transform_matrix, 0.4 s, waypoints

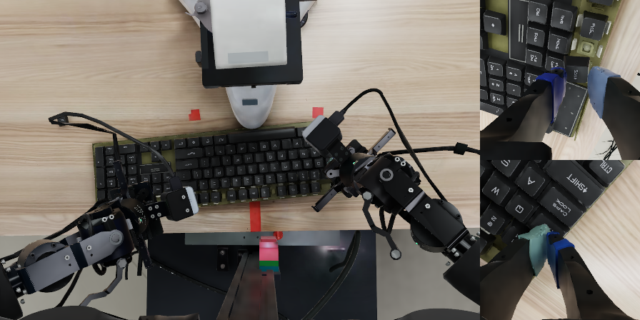R 198 -135 39, 20 17 -97, 70 -71 2, 0. L 135 176 57, 19 -5 -98, -95 -24 -17, 16. Camera 147 -7 853, 7 4 -100, -1 -100 -4
right matrix: 0.684 0.703 0.195 0.198 0.682 -0.711 0.172 -0.135 0.259 0.016 -0.966 0.039; gripper: 0.000
left matrix: 0.230 -0.954 0.192 0.135 -0.968 -0.244 -0.051 0.176 0.096 -0.174 -0.980 0.057; gripper: 0.016

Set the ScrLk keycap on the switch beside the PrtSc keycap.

right matrix: 0.683 0.704 0.195 0.198 0.683 -0.710 0.173 -0.134 0.260 0.015 -0.965 0.039
left matrix: 0.188 -0.970 0.152 0.135 -0.979 -0.198 -0.056 0.167 0.085 -0.138 -0.987 0.054; gripper: 0.011
